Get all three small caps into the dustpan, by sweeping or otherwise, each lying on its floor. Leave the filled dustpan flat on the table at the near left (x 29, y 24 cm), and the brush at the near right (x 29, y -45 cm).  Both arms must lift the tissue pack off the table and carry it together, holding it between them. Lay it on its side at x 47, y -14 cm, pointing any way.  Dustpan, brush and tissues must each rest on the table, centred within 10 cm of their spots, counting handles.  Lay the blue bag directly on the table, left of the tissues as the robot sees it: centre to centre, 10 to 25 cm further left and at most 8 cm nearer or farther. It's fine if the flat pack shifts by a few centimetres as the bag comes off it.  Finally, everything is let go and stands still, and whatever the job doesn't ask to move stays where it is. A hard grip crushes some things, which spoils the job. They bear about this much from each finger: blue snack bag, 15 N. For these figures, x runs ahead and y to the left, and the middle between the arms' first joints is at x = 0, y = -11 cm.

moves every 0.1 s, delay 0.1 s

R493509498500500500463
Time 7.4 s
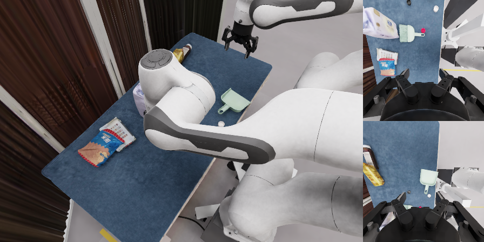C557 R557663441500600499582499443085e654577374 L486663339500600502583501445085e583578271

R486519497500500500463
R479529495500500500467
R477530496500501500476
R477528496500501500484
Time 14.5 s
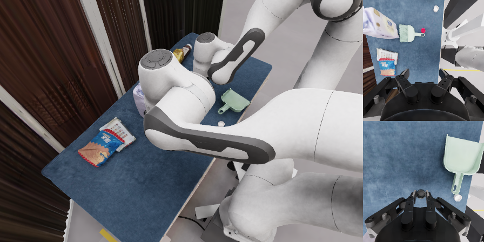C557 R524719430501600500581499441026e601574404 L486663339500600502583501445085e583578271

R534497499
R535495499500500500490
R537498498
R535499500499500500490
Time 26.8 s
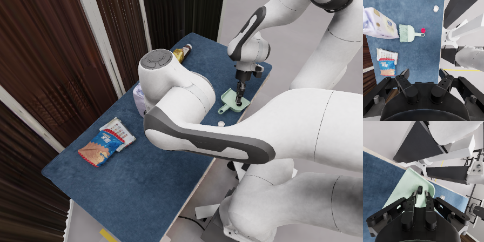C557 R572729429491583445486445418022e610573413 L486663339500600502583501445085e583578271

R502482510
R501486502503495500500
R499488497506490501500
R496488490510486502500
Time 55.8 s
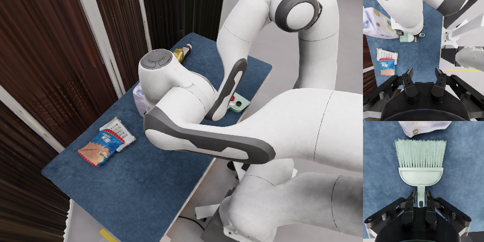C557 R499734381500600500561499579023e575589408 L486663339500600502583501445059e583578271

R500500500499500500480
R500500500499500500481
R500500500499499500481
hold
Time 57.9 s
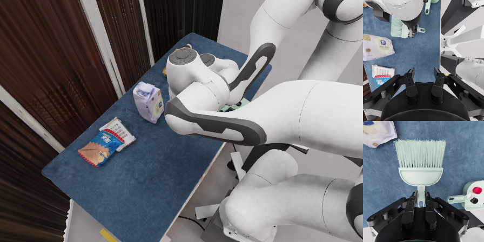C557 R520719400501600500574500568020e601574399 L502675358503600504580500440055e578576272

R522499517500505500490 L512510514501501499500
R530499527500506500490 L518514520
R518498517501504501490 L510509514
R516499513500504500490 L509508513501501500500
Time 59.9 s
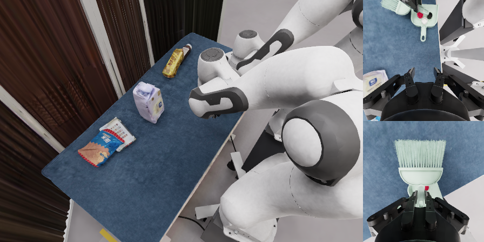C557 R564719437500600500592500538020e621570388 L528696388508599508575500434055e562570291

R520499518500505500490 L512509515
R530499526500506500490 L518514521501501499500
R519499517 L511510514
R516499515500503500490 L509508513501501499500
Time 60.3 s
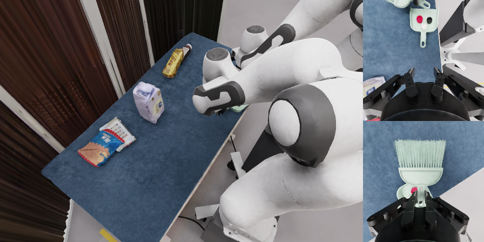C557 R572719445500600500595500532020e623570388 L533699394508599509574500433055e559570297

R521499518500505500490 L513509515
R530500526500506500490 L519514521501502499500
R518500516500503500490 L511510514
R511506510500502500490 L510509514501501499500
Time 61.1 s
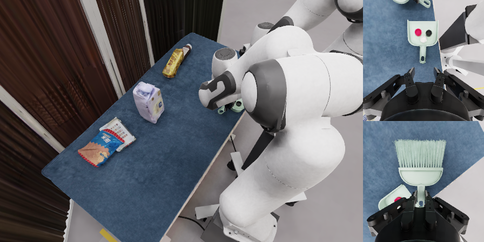C557 R586723456500600499598500521020e620570397 L545708406511599511572500431055e552572312

R500515501 L512508514
R501512502 L511509512
R500505502 L504505506500501500500
R499505501 L503503505
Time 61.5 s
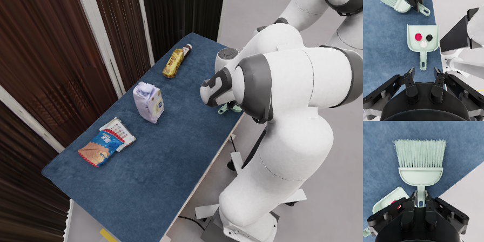C557 R586728457500600499598500522020e617571405 L549711411511599511571500430055e549574317

R499507500 L503503505
R499510501 L504504506
R499509501 L504504506
R499507502 L504503505
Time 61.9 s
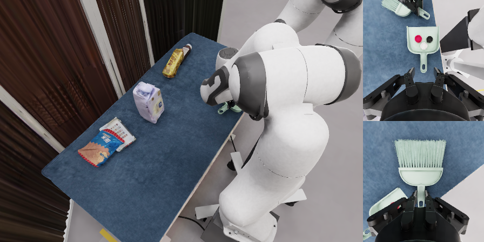C557 R586731456500600499598500522020e615572409 L550712413512599511571500430055e548574319

R499507501 L504503505501501500500
R500506501 L503503504
R500504501 L501503502
hold
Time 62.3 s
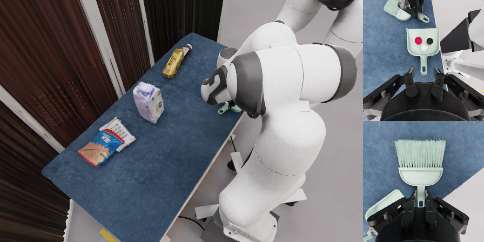C557 R586733456500600499598500522020e614573414 L551713414512599512570500429055e548575321

hold
hold
L501508502
L502516503
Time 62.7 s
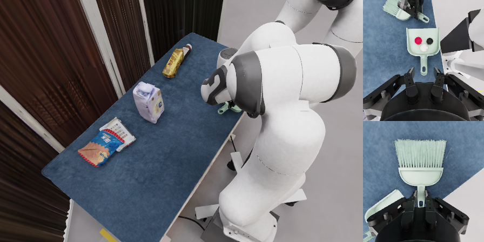C557 R586733457500600499598500522020e614573414 L551713414512599512570500429055e547575322

L503523504
L502523505500499500500
L501512504
L501510503
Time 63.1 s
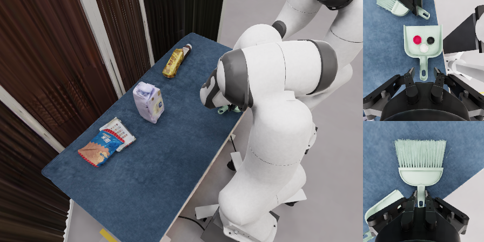C557 R586733457500600500598500522020e614573414 L552721415512599512571500429055e544579328

L501510502
L502514502
L501510502
L500506502
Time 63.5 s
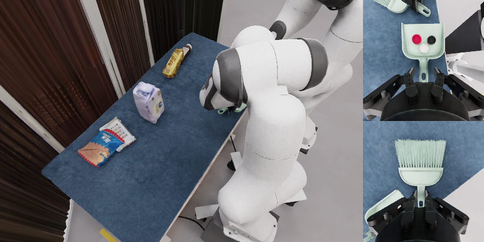C557 R586733457500600499598500522020e614573414 L553726416512599512571500429055e542581332

L500505502
L500508502
L500508502
L500507501
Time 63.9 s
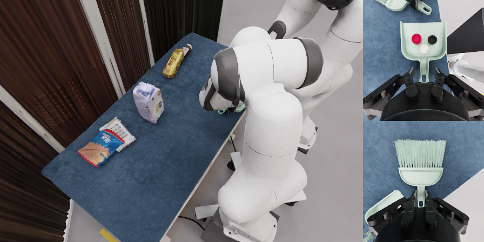C557 R586733457500600499598500522020e614573414 L553728417512599512571500429055e542582335

L501506501
L500504501
hold
hold
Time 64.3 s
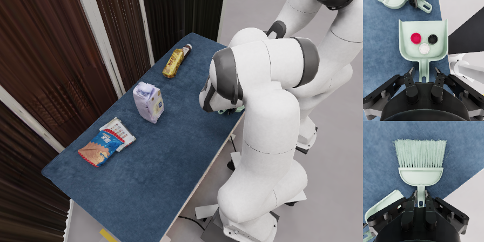C557 R586733457500600499598500522020e614573414 L554730417512599512571500429055e541584337

hold
hold
L500500500500499500460
L500500500500499500460
L500500500500500500460
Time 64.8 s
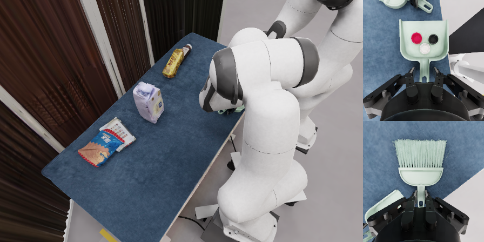C557 R586733457500600499598500522020e614573414 L554730417512599512571500430046e541584337

L500500500500500500460
L500500500500500500467
L500500500500500500475
L500500500500500500475
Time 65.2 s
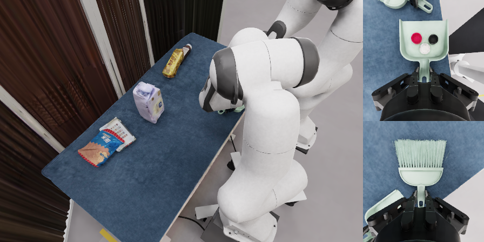C557 R586733457500600499598500522020e614573414 L554730417512599512571500430025e542583336

L500500500500500500475
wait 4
L500487500
L500475500
L492465487500499500490
L483467473
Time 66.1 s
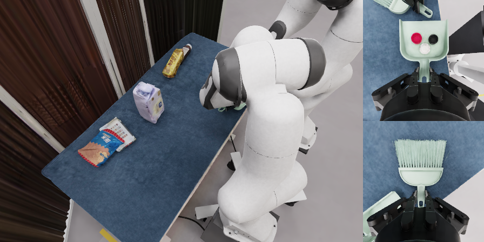C557 R586734457500600499598500522020e614573414 L553724417511599512571501430025e543581332

L477483465500498499490
L479494467
L482501471
L488500481500499500490
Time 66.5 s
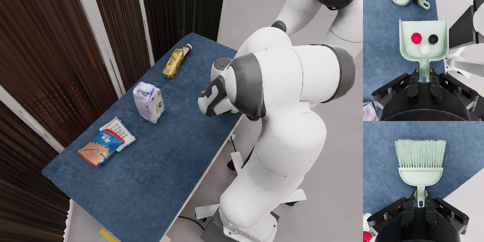C557 R586734457500600499598500522020e614573414 L544718405512599512573500432025e547574319

L487498480
L486499477500499500490
L478500468500498500490
L485499478
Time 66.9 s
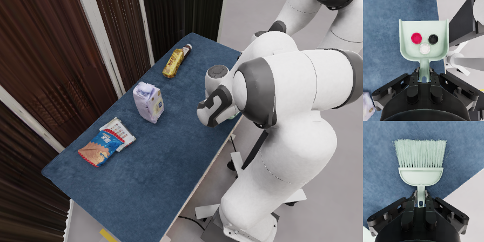C557 R586734457500600499598500522020e614573414 L538718395511599512574500433025e549573314

L488499481
L485499477501499499490
L477499468
L486499478500499500490
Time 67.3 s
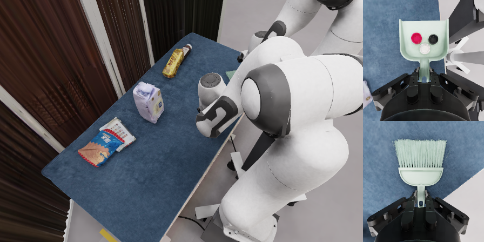C557 R586734457500600499598500522020e614573414 L531718386511599513575500434025e552571309

L489499482
L485499478500499500490
L477499467500498500490
L485499478
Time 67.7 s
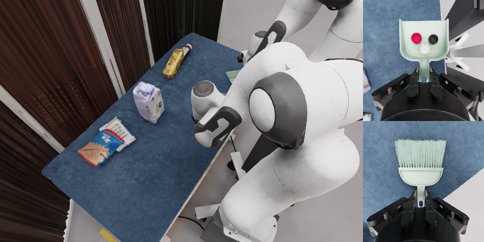C557 R586734457500600499598500522020e614573414 L524718376511599513577500436025e554571304

L488499481
L485499478500499500490
L478499467
L486499478
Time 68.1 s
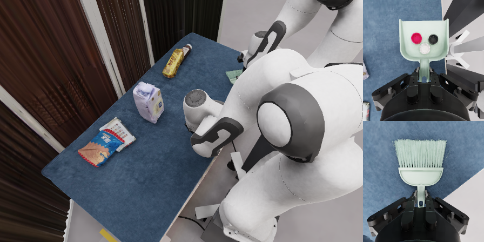C557 R586734457500600499598500522020e614573414 L517718367510599513578500437025e555570300

L488499481
L484499478500499499490
L477499467
L485499478
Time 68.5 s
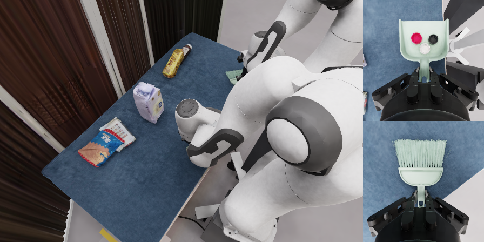C557 R586734457500600499598500522020e614573414 L510718357511599513578500438025e556570296

L488500481
L485500478500499500490
L477499467
L485499478
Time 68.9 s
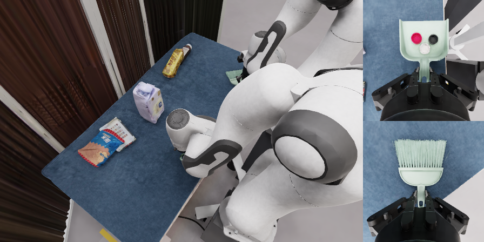C557 R586734457500600499598500522020e614573414 L504718347510599513579500439025e556570294

L488499481
L485500478500499500490
L477500467
L485499478e502500502
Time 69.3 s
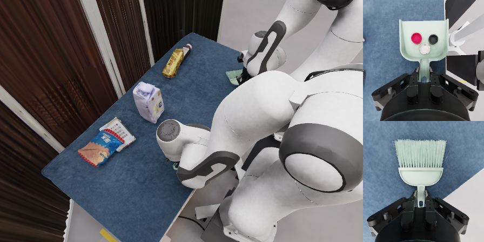C557 R586734457500600499598500522020e614573414 L497718338510599514580500440025e556570292

L487499482e501500503
L485499478
L478500468500499500490
L486500478
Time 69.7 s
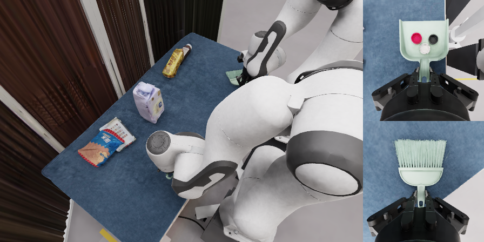C557 R586734457500600499598500522020e614573414 L490718328510599514580501440025e556570293

L486500482
L484500478500499499490
L477501467
L485501479
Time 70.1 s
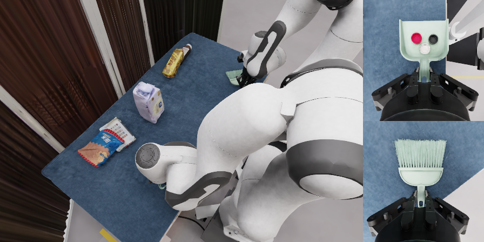C557 R586734457500600499598500522020e614573414 L483718318510599514581500442025e552570292

L487500483
L484500478500499500490
L478500467
L486501479
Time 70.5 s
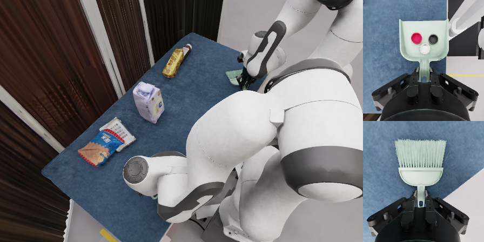C557 R586734457500600499598500522020e614573414 L476718309509599514582501443025e548570292

L489506486
L489510486
L489510484500499500490
L494512493
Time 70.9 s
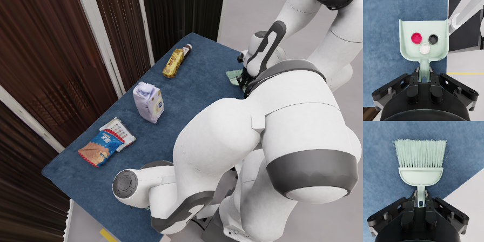C557 R586734457500600499598500522020e614573414 L471720301510599514582500443025e541571292

L498513500
L498516499
L498510498
L498506501
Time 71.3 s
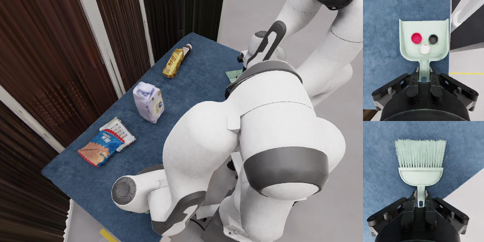C557 R586734457500600499598500522020e614573414 L470725300510599514582500443025e534572293

L500506501
L500509501
L499508501
L499507501
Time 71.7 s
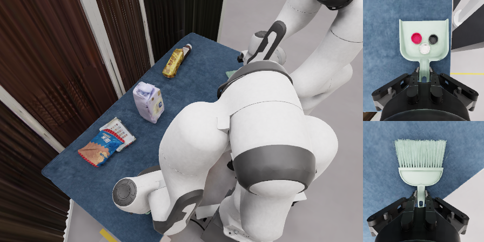C557 R586734457500600499598500522020e614573414 L470728300510599514582500443025e530573294

L500507501
L500506501
L499503501
hold
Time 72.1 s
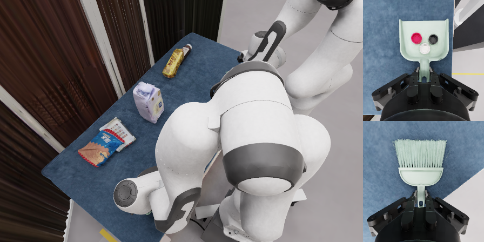C557 R586734457500600499598500522020e614573414 L470730300510599514582500443025e528574295

hold
hold
hold
R500500500501500500531 L500500501500500500525
R500500500501500500531 L500500501500500500525
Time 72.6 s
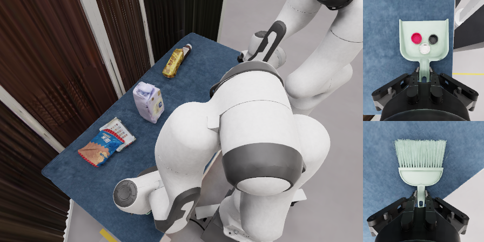C557 R586733457500600500598500522020e614573414 L470730300510599514582500443025e527574295

R500500499500501500529 L500500500500500500525
R500500499499501500521 L500500500500500500517
R499499500500500500513 L500500500500500500509
R500499501500500500505
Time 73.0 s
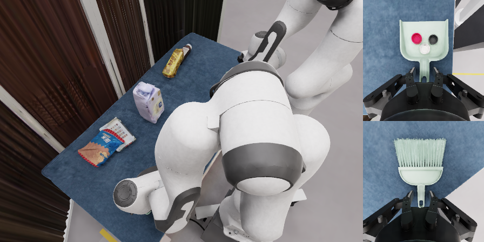C557 R586734457500600500598500521047e614573414 L470730300510599514582500443050e527574295

hold
hold
hold
hold
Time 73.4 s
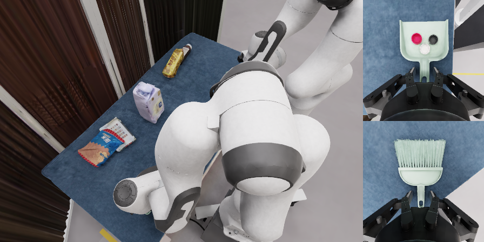C557 R586733457500600500598500521050e614573414 L470730300510599514582500443050e527574295

hold
hold
hold
R500488500 L500490500
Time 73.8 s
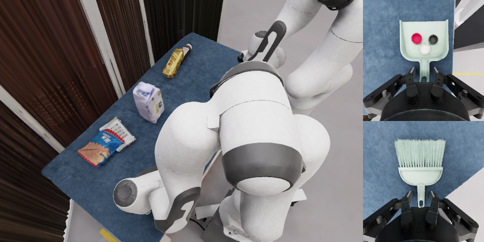C557 R586733457500600500598500521050e615573412 L470730300510599514582500443050e528574295

R500475500 L500481500
R488460498499501502500 L498469508502500500500
R476457495497502503500 L497466515504501501500
R465473494494504505500 L494477523506502502500
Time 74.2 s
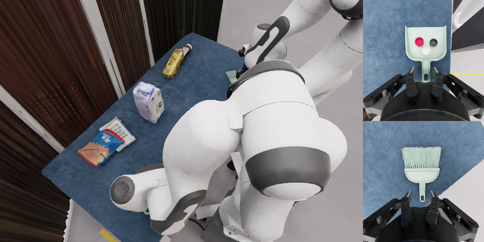C557 R583722456498600499598502520050e618570399 L469722302509598516582502443050e536572293

R465490497493505506500 L493490527508501503500
R464502498493505506500 L492498529509501503500
R475501499496503504500 L494499519506501502500
R473497498496503504500 L493497519506501502500
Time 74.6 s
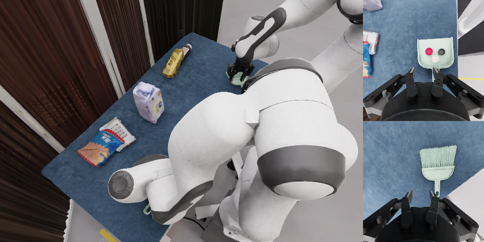C557 R570717455491599491599510513050e620570396 L466717312506596526581511443050e540571293

R471498497495504505500 L492498524508502502500
R461499496494505506500 L490498532509502503500
R473500499496503504500 L493500521506501502500
R476500499496503504500 L493499519506501502500
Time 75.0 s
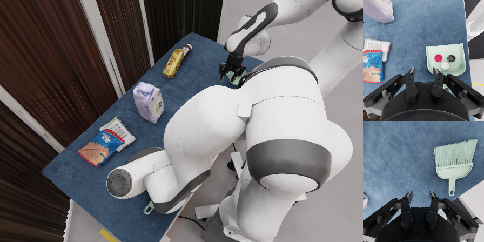C557 R557716453484598486598518507050e616570400 L463716322503593536580519443050e537571295

R471498498495504505500 L492498522507501502500
R460498496493505506500 L490498531509502503500
R473500498496503504500 L493500521505501502500
R476500499496503504500 L493499519506501502500
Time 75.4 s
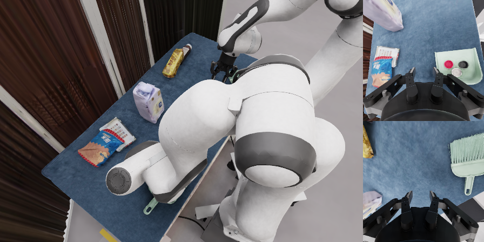C557 R545715452476595480597524500050e612571404 L459715331501590544578527443050e534572297

R471499498495504505500 L492497523507502503500
R460499497494505506500 L490497531509502503500
R473501499496504504500 L494501520505501502500
R476501499496503504500 L493499519506501502500
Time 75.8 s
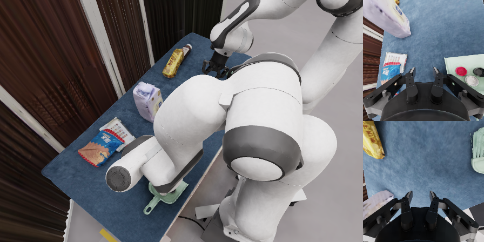C557 R533714451468591475595531493050e608573408 L456714341499585553576535445050e531573300

R471499498496504505500 L492498523508501503500
R460498497494505506500 L490497531509501503500
R474501498496503503500 L493500520505501502500
R476501500496503503500 L493499519506501502500
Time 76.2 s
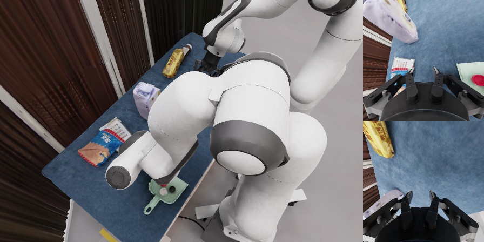C557 R521713449461587471592536485050e604575412 L453714350497579561574543448050e527574302

R471499499495505505500 L492497522508501503500
R460499497494505506500 L489498530509502503500
R474501499497503504500 L493500520505501502500
R476501500497503503500 L493499519506501502500
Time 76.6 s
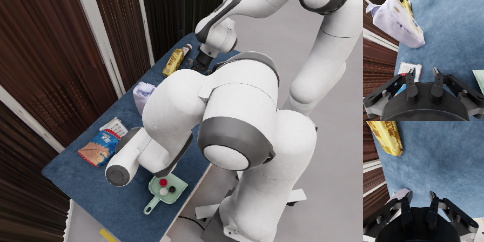C557 R509712448453582468588541477050e599577416 L450713360496573569571550451050e523576305

R471499499495505505500 L493497522507501503500
R461499497494505506500 L490497530509502503500
R474502499496503504500 L492500520505501502500
R476501500497503503500 L493499518506501502500
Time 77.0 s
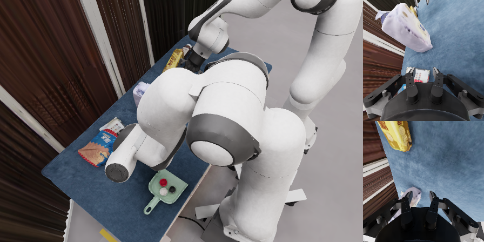C557 R497711447446577465584545470050e595580420 L447712369495565576569557455050e519578307

R474500499496504504500 L493498519506501502500
R469500498496504505500 L492498523507501502500
R477503500497503503500 L494501517505501502500
R486502501498502502500 L497499511503500502500
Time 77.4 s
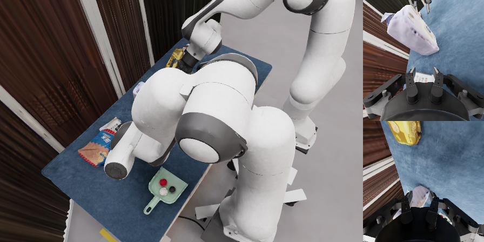C557 R487710446440571463580548463050e591583423 L444711377495559581567562459050e516581309

R488501500498502501500 L497499508502500501500
R489502500498502501500 L497498509502501501500
R489502501499502501500 L497499508503501501500
R491502501499502501500 L498500506
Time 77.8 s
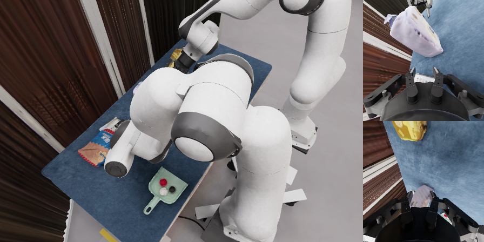C557 R482710445437569463577549460050e589585424 L443710381494556583566565461050e514582310

R492503500 L499500505
R492503500499501501500 L498499506502500501500
R492503501 L498500506
R493503502499501501500 L498501505
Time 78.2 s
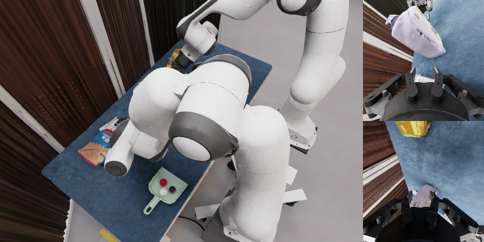C557 R479709445436567463576550458050e588586425 L442710383494554584565566463050e513583311

R496503502 L499500503
R498503501 L499499502
R501503501
R501502501
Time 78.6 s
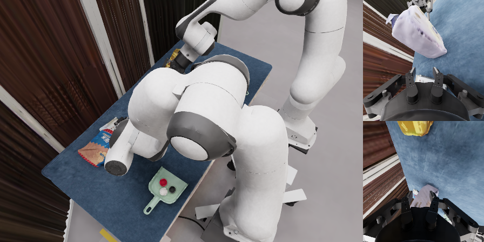C557 R477709445435566463575550457050e587587426 L442710384494553585565567463050e512583311

R501502501
R500502501
hold
hold
hold
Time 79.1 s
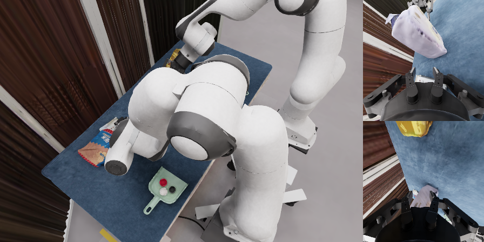C557 R477710445435566463575550457050e587587426 L442710384494553584565566463050e513583311

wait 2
R495500491500500500460 L506500509
R489500481500499500460 L512500518
R484500472500499500460 L518501526500499500500
R484500473500499500463 L518500525
